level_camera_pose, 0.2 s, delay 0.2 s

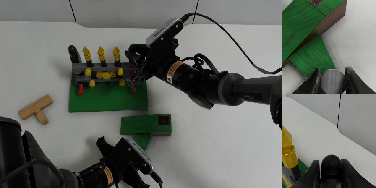R -19 541 406, -69 31 65, 68 -4 73, 20. L -6 673 181, 55 65 53, 69 0 -72, 24. Camera 700, 0 89 47, 100 0 0
R495635352431531565568496573020 L498668295555565553569500428024

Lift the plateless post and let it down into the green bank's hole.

R495634353431532564568498574008 L498664296555565553569500428012
